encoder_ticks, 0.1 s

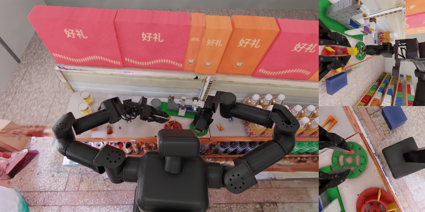R joints -119 -57 123 -122 -3 -7 73, 358 -181 31, -1 1 -100, 37 93 0, 48. L joints -79 72 -94 -121 61 2 -39, 358 34 100, -2 -93 -37, -100 3 -2, 21. Camera -167 46 1088, 53 3 -85, 8 -100 1
690,1403,3444,656,2010,1964,2878,48,1150,2866,982,668,2742,2072,1608,21

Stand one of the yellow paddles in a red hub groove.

690,1403,3444,656,2010,1964,2878,49,1153,2868,984,667,2747,2076,1606,10
